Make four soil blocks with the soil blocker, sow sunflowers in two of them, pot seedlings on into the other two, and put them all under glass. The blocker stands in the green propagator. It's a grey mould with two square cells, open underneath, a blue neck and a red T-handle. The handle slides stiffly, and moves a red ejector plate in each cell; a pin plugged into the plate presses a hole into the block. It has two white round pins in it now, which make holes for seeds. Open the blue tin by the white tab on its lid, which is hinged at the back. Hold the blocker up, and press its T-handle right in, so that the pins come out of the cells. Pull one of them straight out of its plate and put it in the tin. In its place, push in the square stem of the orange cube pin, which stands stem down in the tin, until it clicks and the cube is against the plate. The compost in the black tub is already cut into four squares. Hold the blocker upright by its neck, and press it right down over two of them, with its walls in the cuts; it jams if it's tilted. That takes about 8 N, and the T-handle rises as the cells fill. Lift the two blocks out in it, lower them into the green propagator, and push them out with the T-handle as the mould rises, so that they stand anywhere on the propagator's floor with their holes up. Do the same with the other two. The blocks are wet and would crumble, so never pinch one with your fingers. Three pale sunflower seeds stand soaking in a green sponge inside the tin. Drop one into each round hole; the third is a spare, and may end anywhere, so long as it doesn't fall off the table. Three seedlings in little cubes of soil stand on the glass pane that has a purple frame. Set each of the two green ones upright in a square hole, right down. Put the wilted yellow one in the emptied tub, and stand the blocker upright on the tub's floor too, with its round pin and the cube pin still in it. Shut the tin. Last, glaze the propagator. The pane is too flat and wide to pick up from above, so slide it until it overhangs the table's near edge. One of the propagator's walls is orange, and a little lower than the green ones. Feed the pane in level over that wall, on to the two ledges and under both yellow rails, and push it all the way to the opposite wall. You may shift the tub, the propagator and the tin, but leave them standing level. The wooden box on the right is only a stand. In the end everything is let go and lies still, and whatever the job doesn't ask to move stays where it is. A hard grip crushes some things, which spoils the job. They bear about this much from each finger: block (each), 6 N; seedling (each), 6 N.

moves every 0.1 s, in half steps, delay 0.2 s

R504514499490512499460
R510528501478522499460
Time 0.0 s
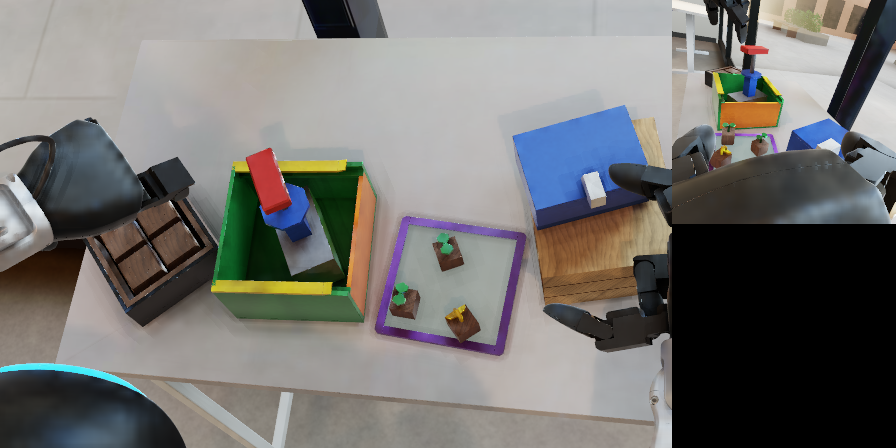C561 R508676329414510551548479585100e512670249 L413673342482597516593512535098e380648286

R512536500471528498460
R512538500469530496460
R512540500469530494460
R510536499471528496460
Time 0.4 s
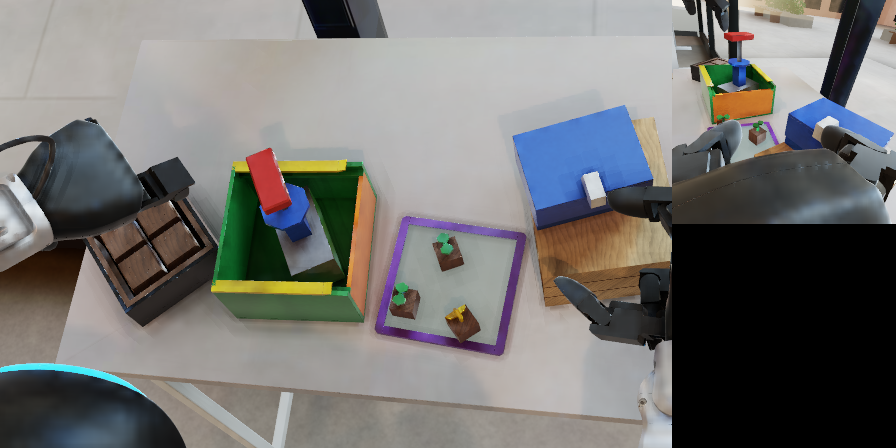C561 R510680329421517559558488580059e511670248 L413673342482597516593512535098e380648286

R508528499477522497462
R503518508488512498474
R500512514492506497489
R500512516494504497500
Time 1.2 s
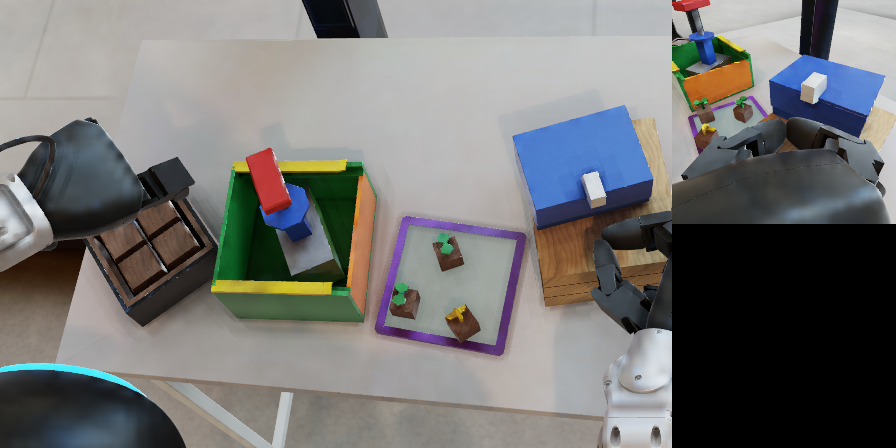C561 R512688331434530568572501569000e509671252 L413673342482597516593512535098e380648286

R501506506
hold
hold
hold
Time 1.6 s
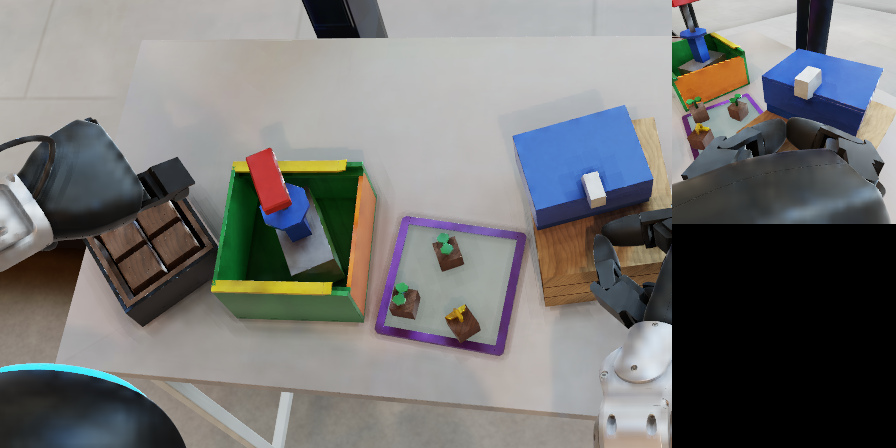C561 R512689332435531569573503568000e509672254 L413673342482597516593512535098e380648286

hold
hold
hold
hold
R498500512
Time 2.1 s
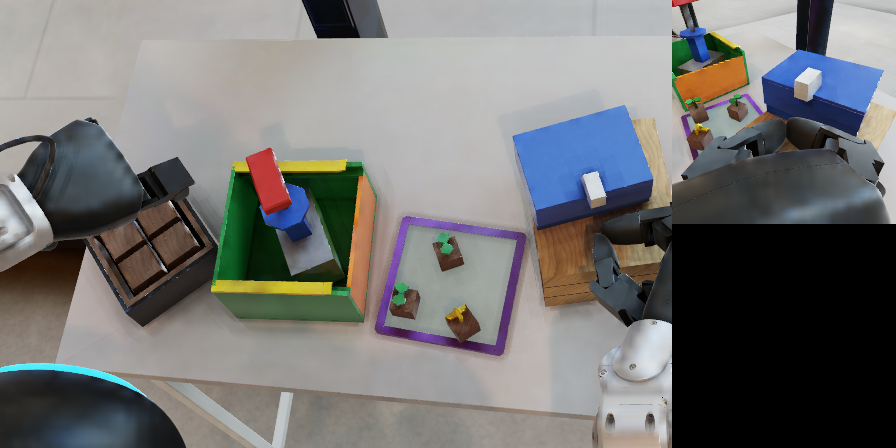C561 R512689333435532569573502569000e509672255 L413673342482597516593512535098e380648286

R495500525
R494490531498500498500
R496482527
R495468525494502497500
R495456525
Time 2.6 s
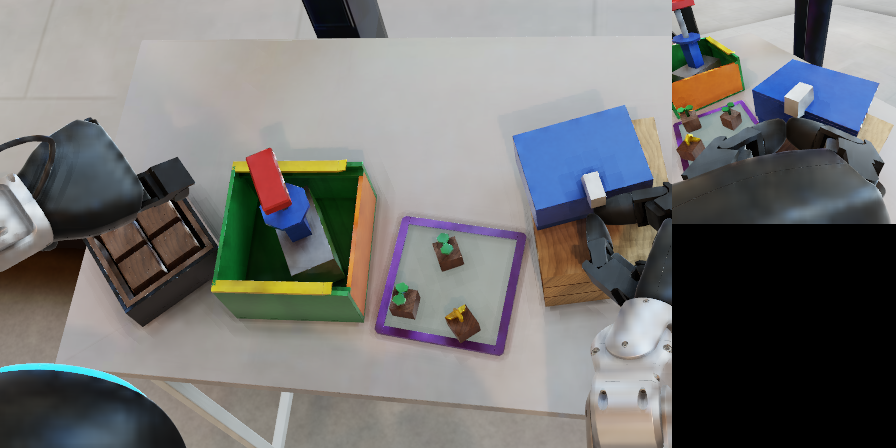C561 R511688337435532569573501569000e509671259 L413673342482597516593512535098e380648286

R492450529495500497500
R492452531
R493458537495498497500
R491464540
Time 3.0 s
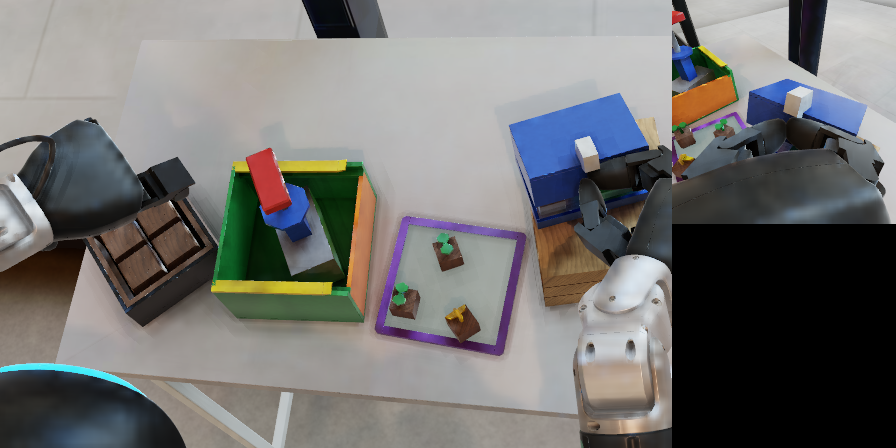C561 R510681342436536568573502568000e510669266 L413673342482597516593512535098e380648286

R492474545494500497500
R490480548494500497500
R490488546494500497500
R493496539494500497500
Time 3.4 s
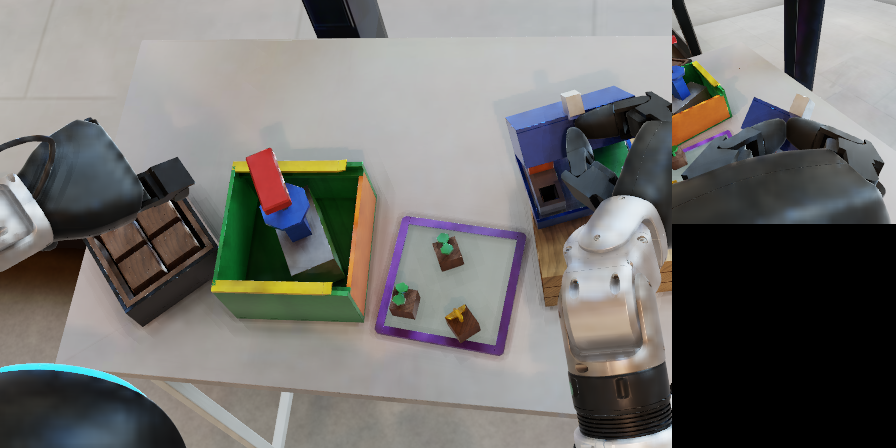C561 R509674349436537567573501569000e510666274 L413673342482597516593512535098e380648286

R494500533
R499502520
R496502519
R496498519500500498500
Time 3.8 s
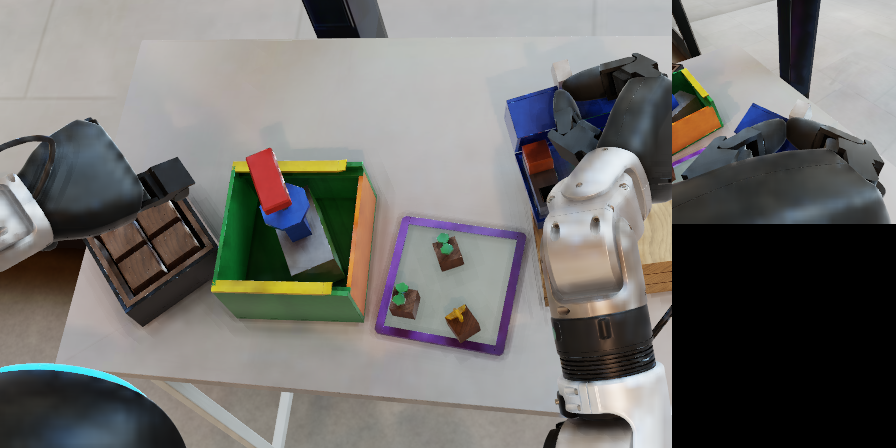C561 R507672357437540566573502568000e508661282 L413673342482597516593512535098e380648286

R495498521
R496500519
R496500519498500498500
R496500517
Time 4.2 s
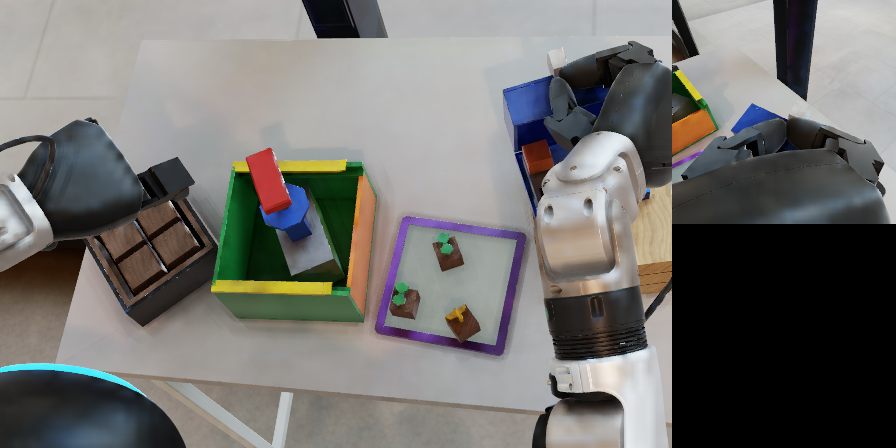C561 R507672360437541566573502568000e507659285 L413673342482597516593512535098e380648286

R496500513
R497498508
R497498505
hold
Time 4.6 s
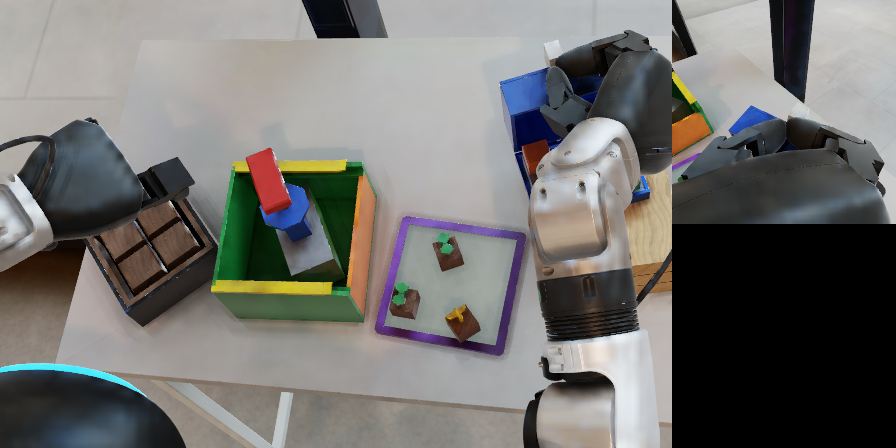C561 R506672362438542566573502568000e506658287 L413673342482597516593512535098e380648286

hold
hold
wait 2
R482466488499490496540
R467434476499482494540
